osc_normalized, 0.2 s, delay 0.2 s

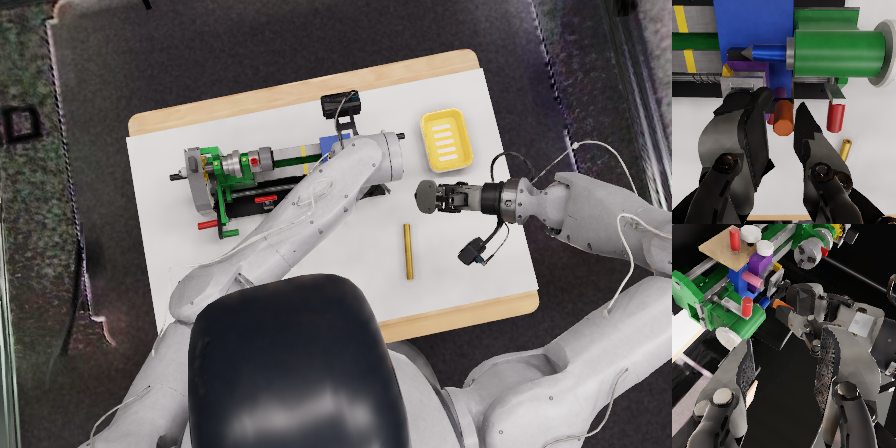R 345 -255 199, 32 85 -42, -21 49 85, 41. L 447 -147 161, 27 0 -96, -2 -100 -1, 12. Camera 155 -49 1361, 14 -3 -99, -20 -98 0

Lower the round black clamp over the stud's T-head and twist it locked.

[0.000, 0.000, 0.000, 0.000, 0.000, 0.000, 0.32, 0.001, 0.000, -0.020, 0.000, 0.000, 0.000, 1.00]
